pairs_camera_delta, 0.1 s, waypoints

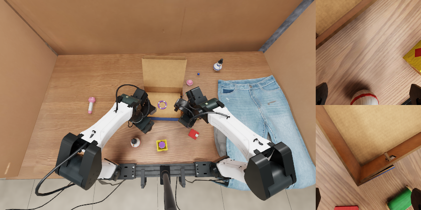R 143 55 755, -21 19 96, 56 -78 28, 83. L -71 106 744, 22 47 85, 75 48 -46, 79. Camera 826, -1 -36 -93

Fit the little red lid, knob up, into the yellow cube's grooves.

R: position x=+45 y=+50 z=-21 rotation rx=+5.3 ry=-10.0 rz=+1.6 grip=+1 | L: position x=+36 y=+40 z=-28 rotation rx=+7.4 ry=+3.1 rz=+18.8 grip=+1
